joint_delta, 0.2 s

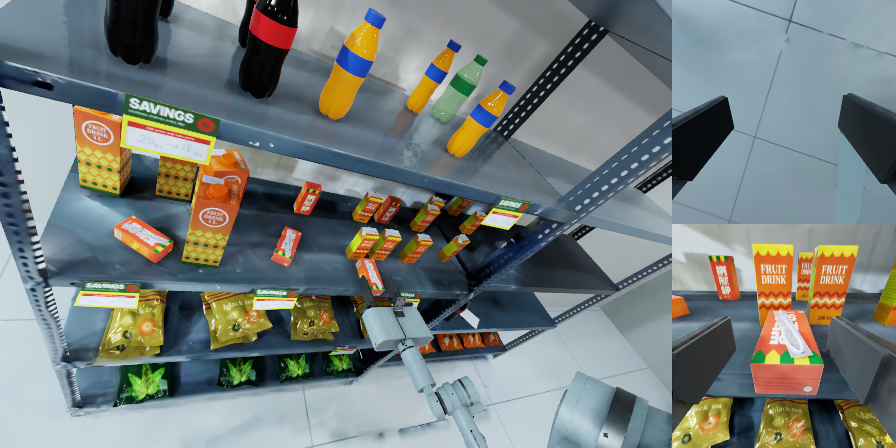R joints 95 -73 -62 -108 -9 -1 38, 520 -635 37, 94 -33 -12, -33 -94 1, 75. L joints -88 -89 102 -101 14 47 -17, 318 418 -360, 24 3 -97, 0 -100 -3, 88. Base. Head -42 52. Camera 333 -26 614, 42 -66 -62, -52 -74 43

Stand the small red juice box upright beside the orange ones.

R564386556615446261456501 L500500500500500500500499 B500500500
